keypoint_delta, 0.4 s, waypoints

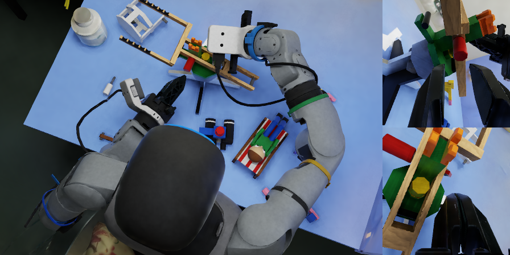R 49 834 369, -64 69 35, 7 -40 92, 0. L -24 852 289, 58 11 81, 39 -91 -16, 24. Camera 1008, 0 98 22, 100 0 0

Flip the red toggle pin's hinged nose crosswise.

R490495460493499483502506493 L476505484504502497493482509
